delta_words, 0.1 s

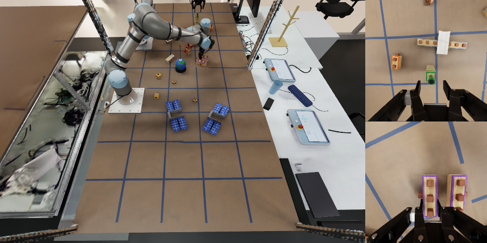R 166 966 1241, 0 100 0, -38 0 -92, 32. L 147 827 1767, 0 100 1, -100 0 2, 55. Camera 991, -1 87 49, 100 1 0

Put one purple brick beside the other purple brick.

R down 4 away 1 tipaway 0 close 32 L right 0 open 1
